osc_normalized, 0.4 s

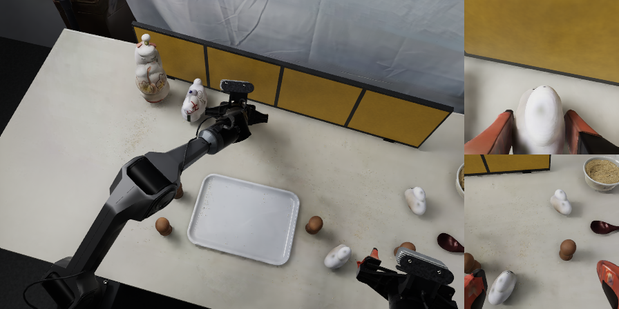R 203 -320 227, 74 -10 -66, -12 -99 2, 99. L 564 92 44, 65 14 -75, 16 -99 -5, 40. Camera -8 -48 985, 42 11 -90, 26 -97 0

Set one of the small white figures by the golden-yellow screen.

[0.000, 0.000, 0.000, 0.000, 0.000, 0.000, -1.00, -0.001, 0.001, -0.083, 0.007, 0.000, -0.004, 0.31]
